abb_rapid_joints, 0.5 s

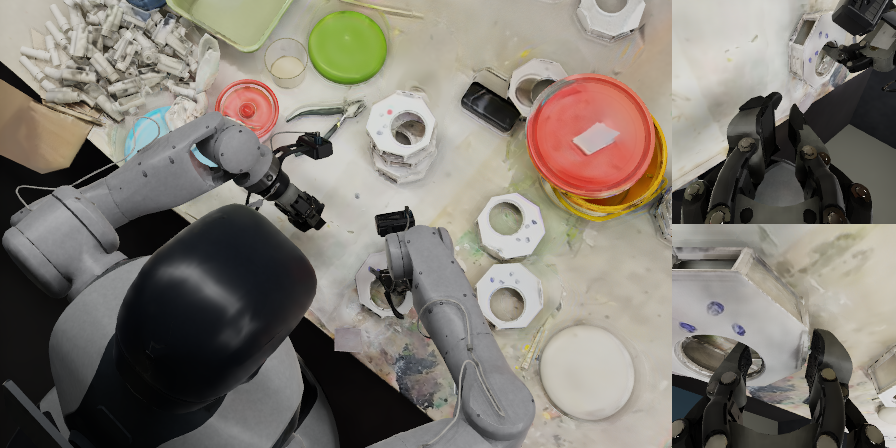R joints -9 -66 -21 -83 -11 11 68, 363 -111 20, -5 -8 -100, 83 -56 0, 52. L joints 88 -69 -78 -111 25 22 -74, 315 86 106, 15 -68 -72, 7 -72 69, 6. Camera 96 -185 1858, 13 14 -98, 71 -70 0
T_ROB_R: MoveAbsJ [-8.7,-66.3,-20.7,-83.5,-10.5,11.1,67.6], vmax, fine, tool0;
T_ROB_R: g_MoveTo 51.9;
T_ROB_L: MoveAbsJ [88.3,-69.4,-77.6,-111.3,25.5,22.0,-74.0], vmax, fine, tool0;
T_ROB_L: g_MoveTo 6.1;

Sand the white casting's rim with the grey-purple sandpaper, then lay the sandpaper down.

T_ROB_R: MoveAbsJ [-5.6,-64.3,-19.4,-88.1,-9.5,12.5,70.6], vmax, fine, tool0;
T_ROB_R: g_MoveTo 52.8;
T_ROB_L: g_MoveTo 7.0;
